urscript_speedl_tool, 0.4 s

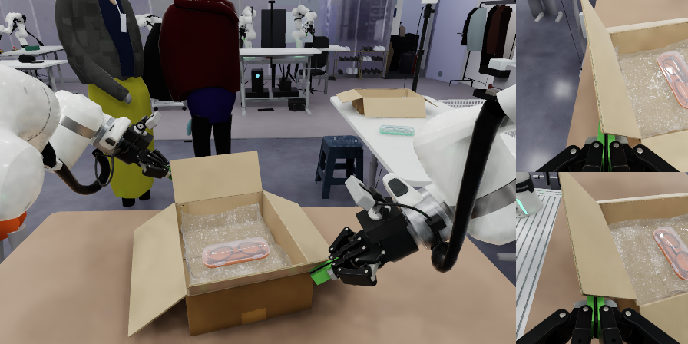R 103 408 468, -84 55 -2, -3 -1 100, 1. L -228 398 848, 78 63 8, 10 0 -100, 0. Camera 554, 0 41 91, 100 1 0

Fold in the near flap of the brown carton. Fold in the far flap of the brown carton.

speedl(in_tool([0.075, 0.099, -0.012, 0.00, -0.18, 0.00]), a=5) # right
rq_move(255) # right
speedl(in_tool([0.056, 0.098, -0.013, 0.00, -0.13, -0.01]), a=5) # left
rq_move(255) # left
